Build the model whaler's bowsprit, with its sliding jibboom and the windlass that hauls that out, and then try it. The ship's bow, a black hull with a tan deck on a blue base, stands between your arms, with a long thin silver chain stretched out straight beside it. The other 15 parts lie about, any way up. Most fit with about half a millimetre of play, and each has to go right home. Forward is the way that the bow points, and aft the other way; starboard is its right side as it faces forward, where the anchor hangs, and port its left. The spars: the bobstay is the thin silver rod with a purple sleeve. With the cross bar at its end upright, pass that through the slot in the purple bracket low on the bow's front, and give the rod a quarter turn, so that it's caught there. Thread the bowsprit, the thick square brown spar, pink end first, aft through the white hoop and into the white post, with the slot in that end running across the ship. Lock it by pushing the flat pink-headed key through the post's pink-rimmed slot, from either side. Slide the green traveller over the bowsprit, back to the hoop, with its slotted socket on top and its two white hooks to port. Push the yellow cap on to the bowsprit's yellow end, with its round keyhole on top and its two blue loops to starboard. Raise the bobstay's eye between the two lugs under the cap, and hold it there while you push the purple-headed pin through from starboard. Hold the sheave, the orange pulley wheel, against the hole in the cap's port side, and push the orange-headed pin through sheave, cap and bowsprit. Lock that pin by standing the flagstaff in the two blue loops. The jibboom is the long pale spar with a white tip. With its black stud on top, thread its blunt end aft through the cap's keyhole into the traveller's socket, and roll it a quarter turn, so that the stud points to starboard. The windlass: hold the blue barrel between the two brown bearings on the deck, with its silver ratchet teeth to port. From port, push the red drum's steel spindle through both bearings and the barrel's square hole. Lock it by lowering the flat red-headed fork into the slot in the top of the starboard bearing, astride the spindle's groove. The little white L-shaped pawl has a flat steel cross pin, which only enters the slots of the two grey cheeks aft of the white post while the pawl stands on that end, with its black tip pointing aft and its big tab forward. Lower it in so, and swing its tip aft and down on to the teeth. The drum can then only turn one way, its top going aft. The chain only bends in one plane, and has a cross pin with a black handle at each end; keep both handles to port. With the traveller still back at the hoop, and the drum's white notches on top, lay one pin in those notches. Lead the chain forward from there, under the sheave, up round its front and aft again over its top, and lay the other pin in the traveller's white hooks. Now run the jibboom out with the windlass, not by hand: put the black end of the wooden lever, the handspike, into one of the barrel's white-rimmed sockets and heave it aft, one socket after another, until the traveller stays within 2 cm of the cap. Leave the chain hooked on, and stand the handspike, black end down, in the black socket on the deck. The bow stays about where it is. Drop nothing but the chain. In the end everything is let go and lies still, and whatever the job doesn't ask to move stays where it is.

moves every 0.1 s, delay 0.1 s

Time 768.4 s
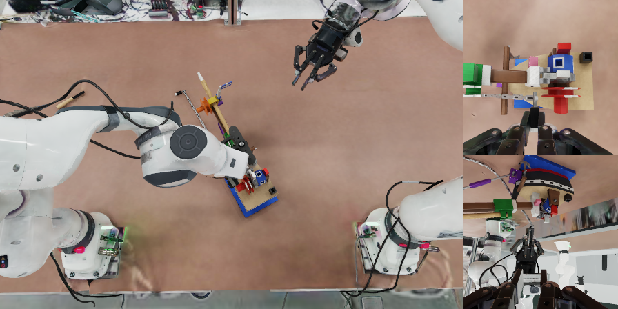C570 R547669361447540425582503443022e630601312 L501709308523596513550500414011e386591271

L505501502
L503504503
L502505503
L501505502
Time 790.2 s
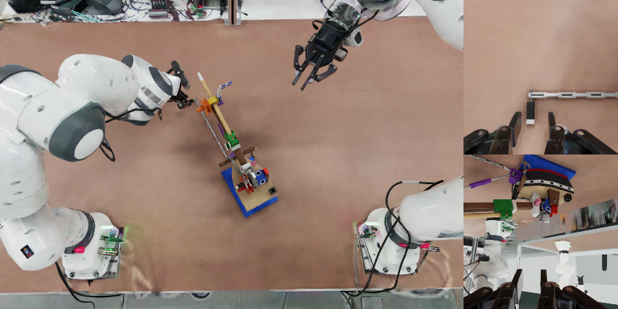C570 R547669361447540425582503443022e630601312 L452756399538590521549500413033e415615308

L503515508
L502514507
L501512507
L501510506
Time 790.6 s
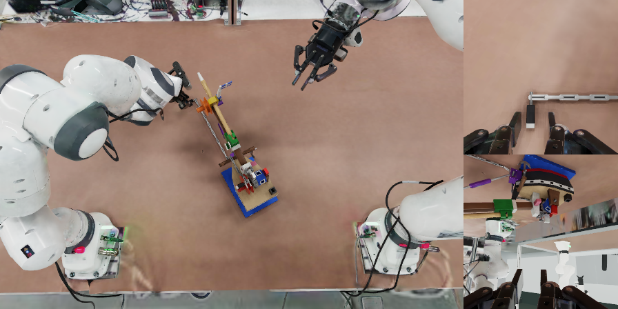C570 R547669361447540425582503443022e630601312 L453758400538590521549500413033e416617309

L500509506
L500508506
L500508505
L500508505
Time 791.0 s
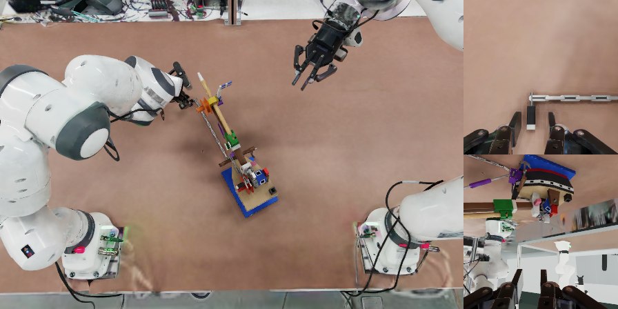C570 R547669361447540425582503443022e630601312 L453758401537590521549500413033e416618310

L500506504
L500504502
hold
hold
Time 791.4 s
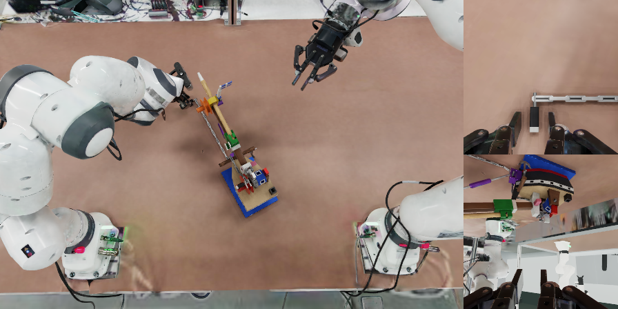C570 R547669361447540425582503443022e630601312 L453760402537591521549501413033e417619311

L500497499
L500497499
L500497499
L500498499
L500498499
L500498499
L500498499
L500498499
L500498499500500499468
L500498499500500499468
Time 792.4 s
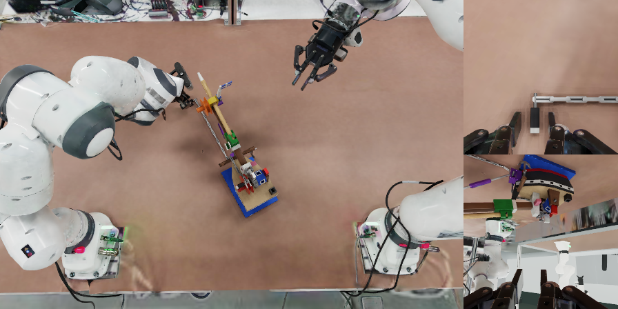C570 R547669361447540425582503443022e630601312 L453761402536591521549501413032e417620311

L500498498500500499469
L500498498500500499485
L500498498500500500490
L500498498499500500490
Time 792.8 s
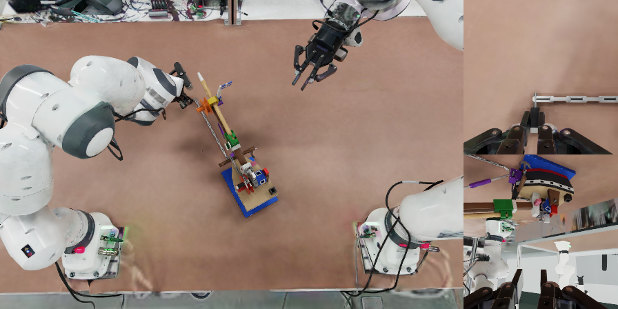C570 R547669361447540425582503443022e630601312 L453760402537590521549501413010e417619311

L500498498499500500490
L500499498
L499499497
L499500497
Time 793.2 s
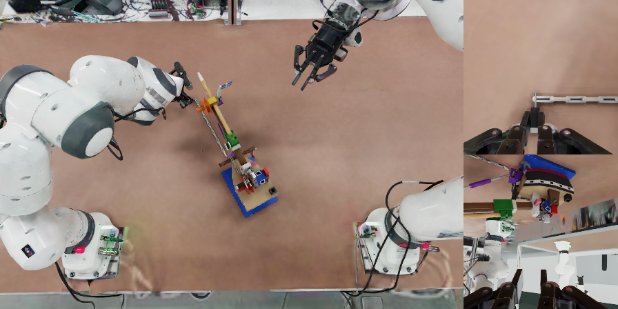C570 R547669361447540425582503443022e630601312 L453760402537590522549501413010e417619311

L499500497
L499500498
L499501498
L500501498
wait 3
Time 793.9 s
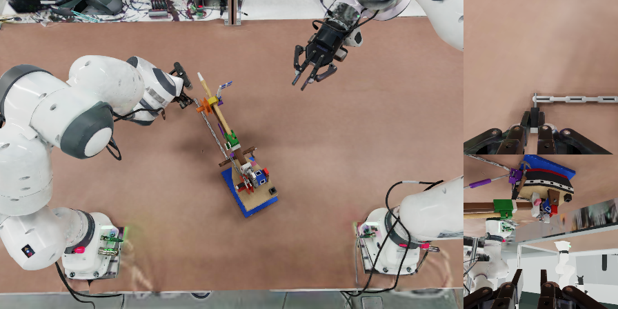C570 R547669361447540425582503443022e630601312 L453760402537591521549500413010e417619311

hold
hold
L502488496
L504476492
L507462485
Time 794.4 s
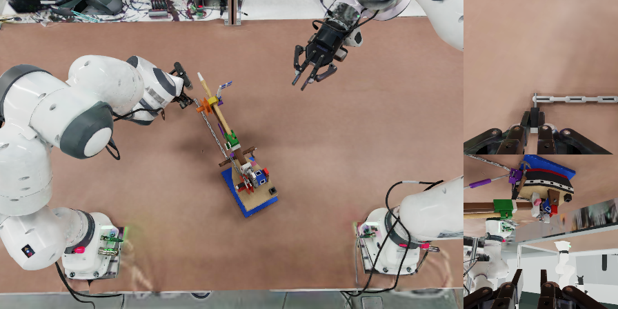C570 R547669361447540425582503443022e630601312 L453759401537591520549500413010e416618310

L509452479
L509448473500499501491
L508447470
L508449470
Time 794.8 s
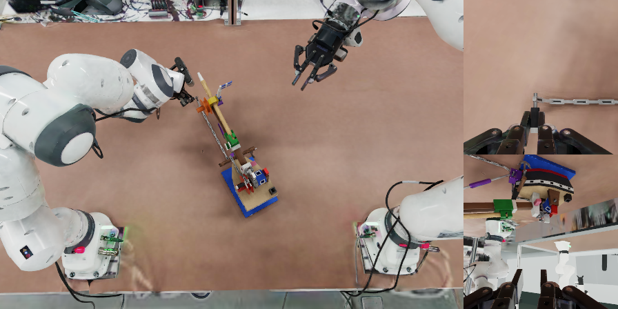C570 R547669361447540425582503443022e630601312 L456747396537591519548499412010e412610303

L507450471502498501491
L506450473503498501491
L506450475503498501491
L506448477
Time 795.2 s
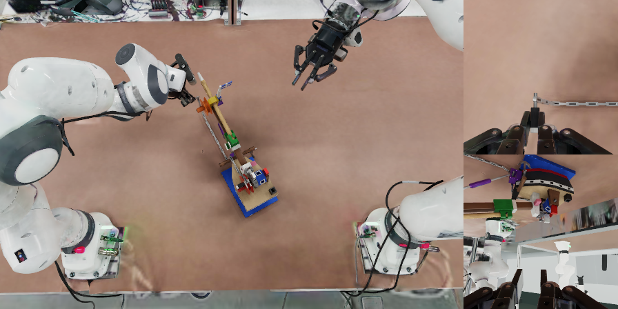C570 R547669361447540425582503443022e630601312 L460730386535592519549499413010e403600291

L506447480
L507445483503499499491
L507444485
L508447487
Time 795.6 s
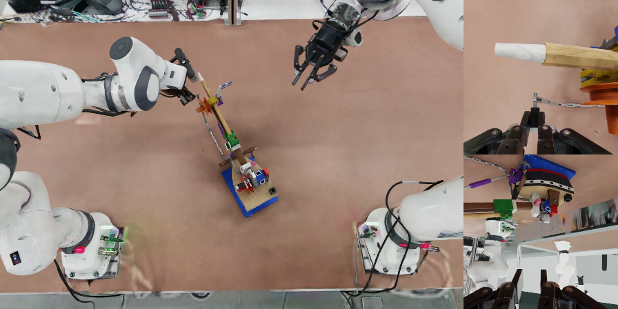C570 R547669361447540425582503443022e630601312 L462717381533592520549502413010e393595284

L508451489500500497491
L507460492
L506468495
L505477497
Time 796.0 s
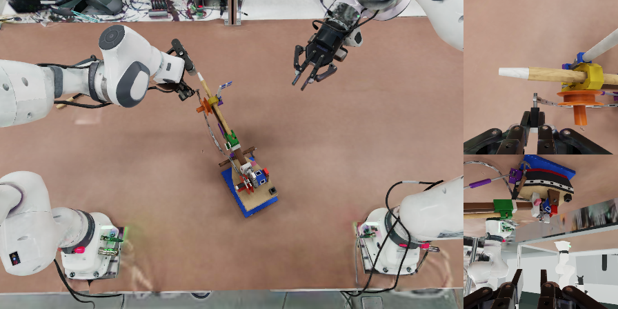C570 R547669361447540425582503443022e630601312 L464704377534592521550501413010e381592279

L505482499
L505488500
L505491501
L505493502
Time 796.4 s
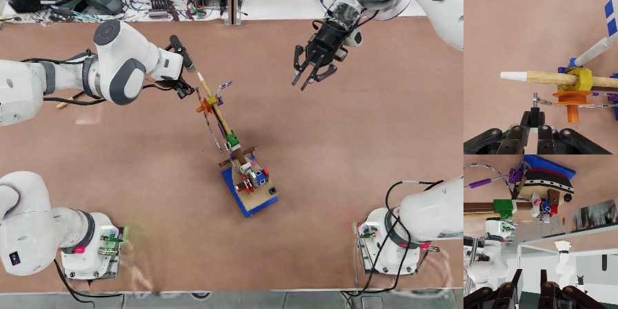C570 R547669361447540425582503443022e630601312 L464700376535591520550500413010e378592278

L504494502
L504494503
L504494503
L504494503
L504495503
L503496503
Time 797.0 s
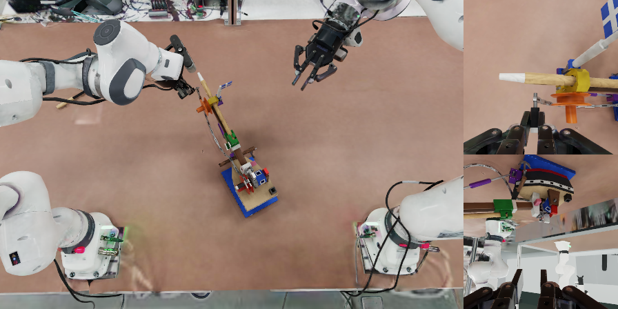C570 R547669361447540425582503443022e630601312 L465699376535591521550500413010e378592277

L502497503
L501499503
L500500502
L500501502
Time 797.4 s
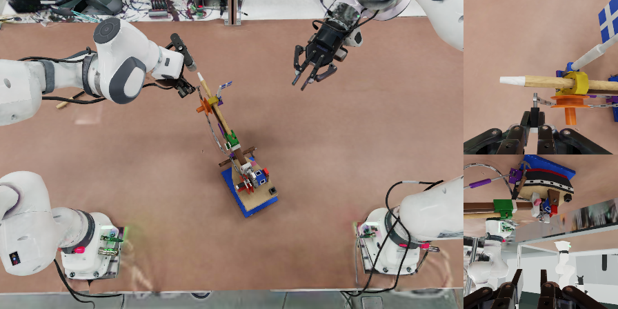C570 R547669361447540425582503443022e630601312 L465698376535591521549500413010e378592277

L500501502
L500501502
L500501502
L500501502
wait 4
L502502499500500501490
L503502498500500503490
L504502496
L504503495
L503503494
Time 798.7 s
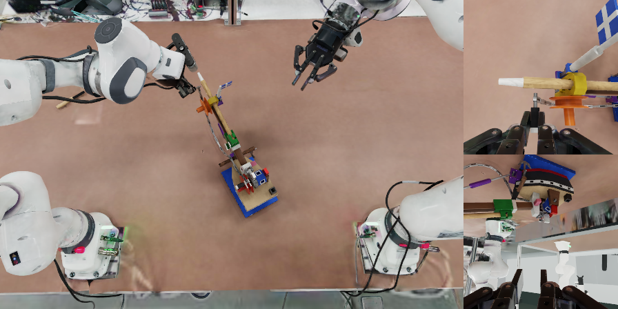C570 R547669361447540425582503443022e630601312 L466698376535591521549501413010e378592277

L502503494
L501503494
L501503493
L501503493
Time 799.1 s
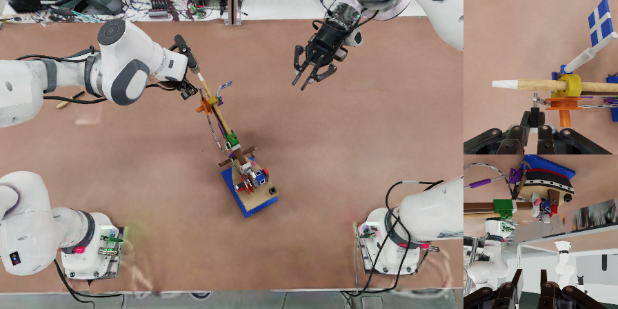C570 R547669361447540425582503443022e630601312 L467698374534592521548502413010e378592277

L501503492
L501503491
L501503490
L500503490
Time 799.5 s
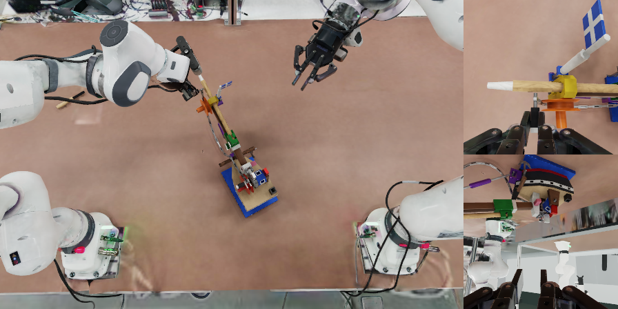C570 R547669361447540425582503443022e630601312 L469698373534592521548502412010e378592277

L500502489
L500502489
L500501488
L500501487
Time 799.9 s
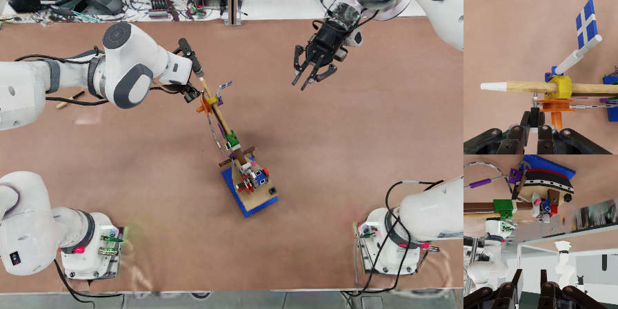C570 R547669361447540425582503443022e630601312 L470698371533592521548502412010e379592277

L500500486
L501499484
L501499483
L502498481
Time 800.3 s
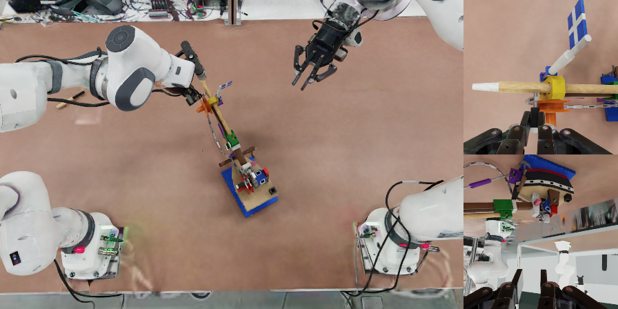C570 R547669361447540425582503443022e630601312 L471699369532592520548502412010e379592276

L502497479
L503496477
L504496475
L505497473
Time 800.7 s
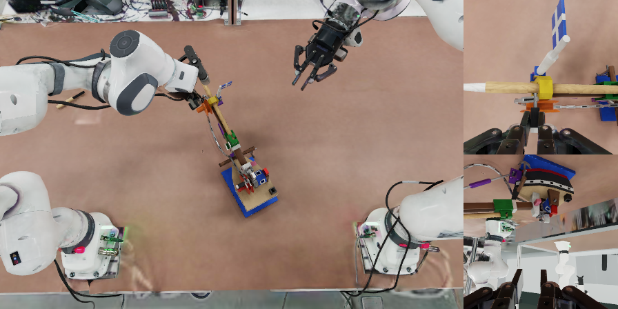C570 R547669361447540425582503443022e630601312 L473699366532593520548502412010e378591275

L507498470
L512501462
L517502454499499497491
L522506444498499497491
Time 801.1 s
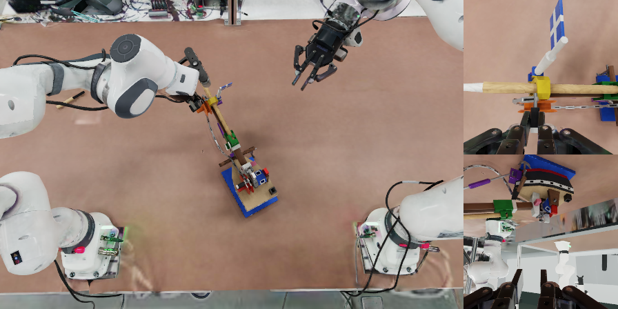C570 R547669361447540425582503443022e630601312 L473698365531592523549505413010e377591274

L527509435497500497491
L531512428497500497491
L527511435497501497491
L526514433496501498491
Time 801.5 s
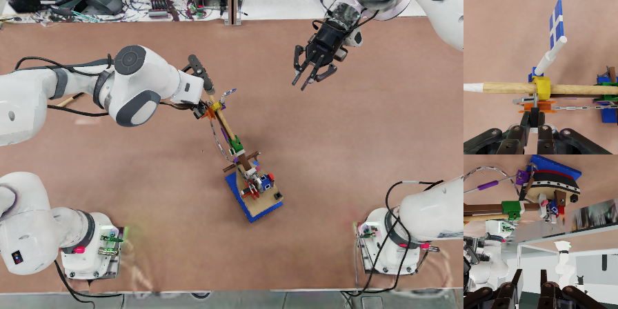C570 R547669361447540425582503443022e630601312 L479698357532592524550505414010e377591273

L524516433496501498490
L524518431497501499490
L525521427497501499490
L520520434496501500490
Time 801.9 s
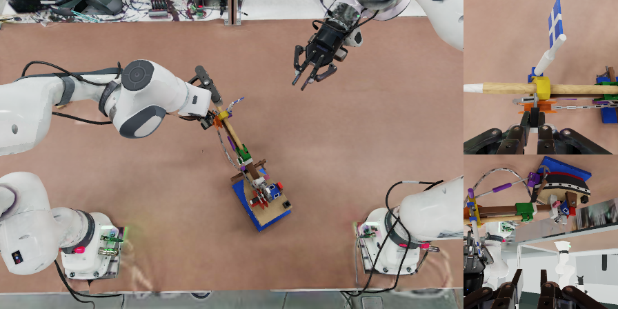C570 R547669361447540425582503443022e630601312 L483699350533591525551505414011e378591271

L519522434496502500490
L514521442496502500490
L513524443496502501490
L512526443496502501490
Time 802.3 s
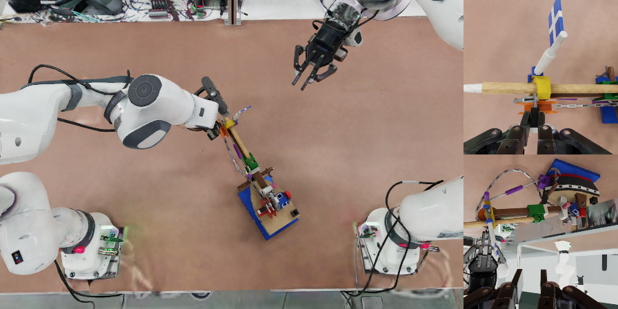C570 R547669361447540425582503443022e630601312 L488700343534591525551504414011e378591270

L513527443496502501490
L511528444496502501490
L510531446496502502490
L509533448496503502490
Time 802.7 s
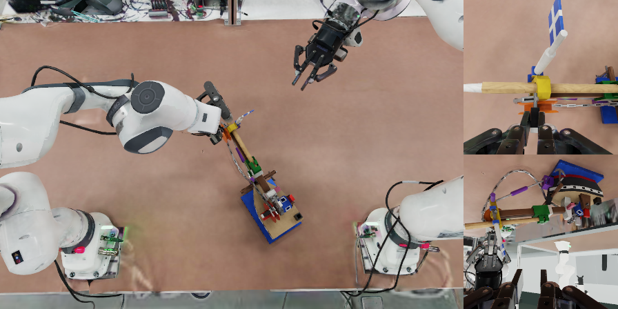C570 R547669361447540425582503443022e630601312 L490700340534591525552504415011e379591270

L508536450496503502490
L507537451496503502490
L507540451496502503490
L507542450495502503490
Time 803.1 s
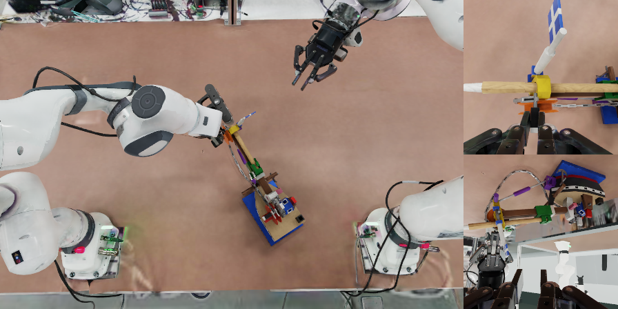C570 R547669361447540425582503443022e630601312 L491700339535590526551504414011e379591269

L507543450495502503490
L507543451495502503490
L506543451495502503490
L506543452494502504490
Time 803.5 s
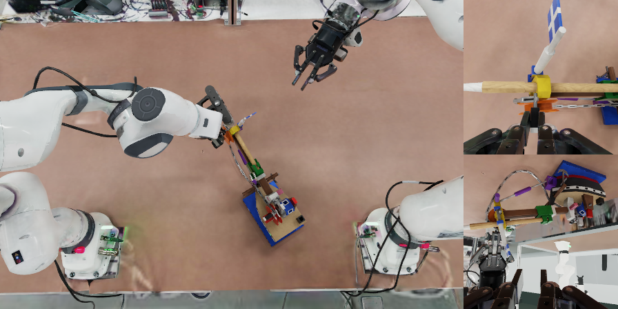C570 R547669361447540425582503443022e630601312 L492700338536590526551505414011e379591269

L505542452494502504490
L505542452494502504490
L505542452494502504490
L505542452494502504490
L505542452494502504490
L505542452494502504490
L505542452494502504490
L505542452494502504490
L505542452494502504490
L505542452494502504490
L500500500500500500490
hold
L499496501
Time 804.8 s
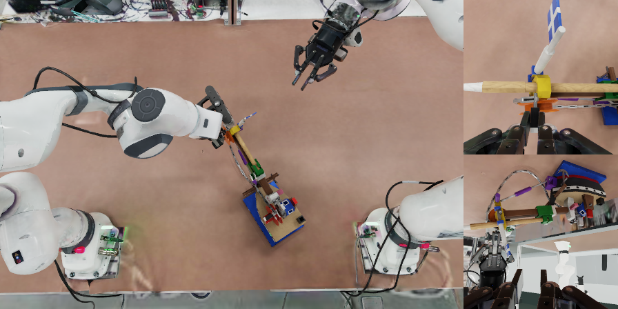C570 R547669361447540425582503443022e630601312 L492700338536590526551505414011e379591269

L500496501
L500496501
L499497500
L499497500
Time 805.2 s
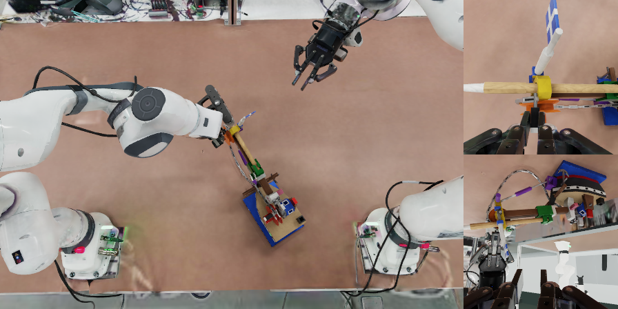C570 R547669361447540425582503443022e630601312 L492700339536590526552505414011e379591269

L499498500
L499498499
L499498499
L499498499
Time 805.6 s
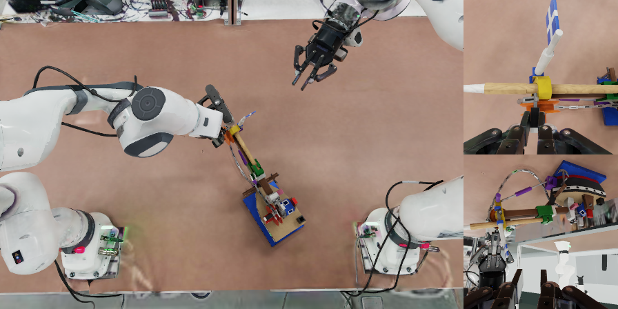C570 R547669361447540425582503443022e630601312 L492700339536590527551505414011e379591269

L499498499
L499499499
L498499499
L498499499
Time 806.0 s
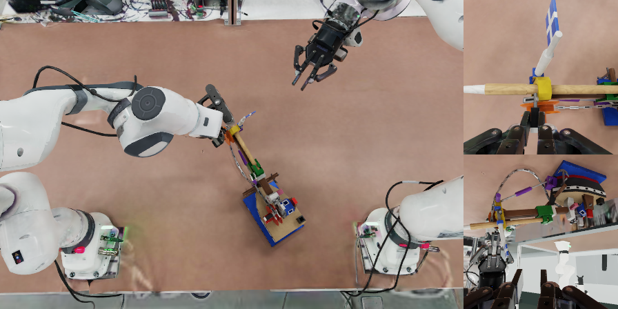C570 R547669361447540425582503443022e630601312 L492699339536590527551505414011e379591269

L498500499
L498500499
L498501499
L499502499
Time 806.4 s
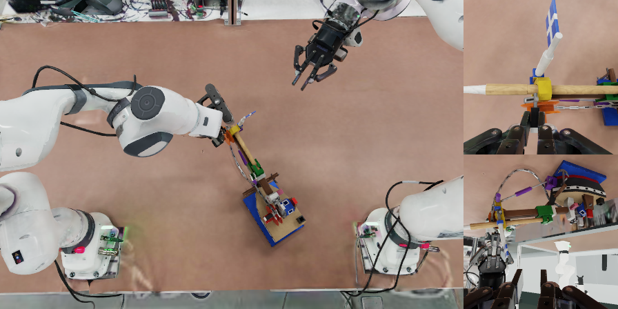C570 R547669361447540425582503443022e630601312 L492699339536589527551505414011e379591269

L499502498
L499502498
L496501502
L494501507
L491501511499499501490
L490500512
L490500513499499502490
L490501513499499503490
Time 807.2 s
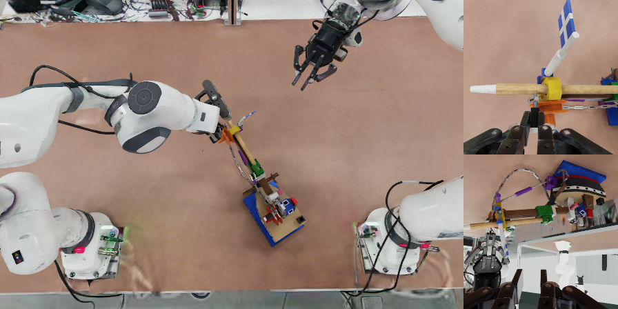C570 R547669361447540425582503443022e630601312 L490699343536589527552505414011e378591269

L489501513499499503490
L489502513499498503490
L488503514498498503490
L488503514498498503490
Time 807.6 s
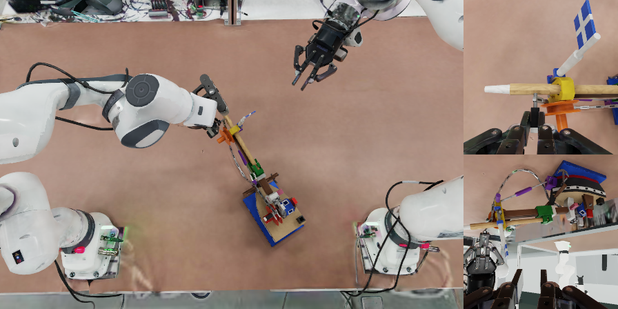C570 R547669361447540425582503443022e630601312 L487698346534590527552506415011e378591270

L487503514
L488503512
L489503509
L491503503
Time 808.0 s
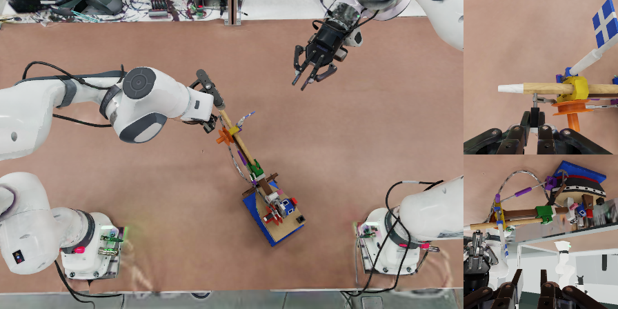C570 R547669361447540425582503443022e630601312 L485698349533590526553505415011e377591270

L492503498
L493503496
L494504494
L495504492
L495504492
L495504492
L495504493
L495504493
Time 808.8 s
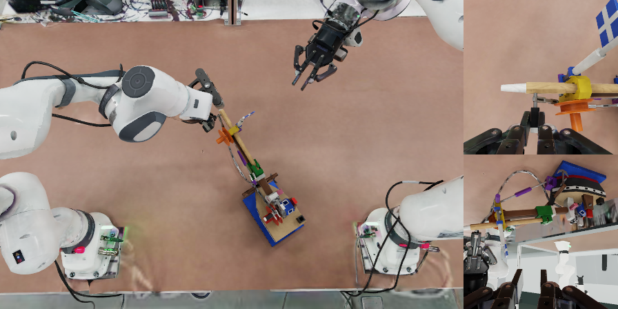C570 R547669361447540425582503443022e630601312 L484698349533591526553505415011e377591270

L495504494
L495503496
L495503498
L497502500
